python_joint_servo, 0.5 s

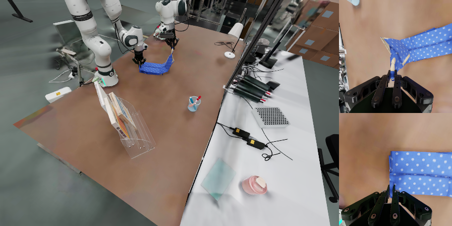R joints 75 -6 -9 -169 -3 161 -48, 133 -237 53, 1 -3 -100, 88 47 0, 12. L joints -33 32 -35 -89 33 110 5, 383 -37 233, 21 12 -97, -97 -11 -22, 12. Camera 857 -1154 869, -20 55 -81, 89 45 9
right.servo_j([1.302, -0.110, -0.160, -2.944, -0.061, 2.805, -0.844])
right.gripper.move(0.012)
left.servo_j([-0.581, 0.552, -0.618, -1.553, 0.584, 1.920, 0.087])
left.gripper.move(0.012)

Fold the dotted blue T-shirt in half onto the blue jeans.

right.servo_j([1.315, -0.090, -0.172, -2.952, -0.006, 2.851, -0.893])
right.gripper.move(0.030)
left.servo_j([-0.573, 0.521, -0.623, -1.588, 0.586, 1.938, 0.085])
left.gripper.move(0.000)
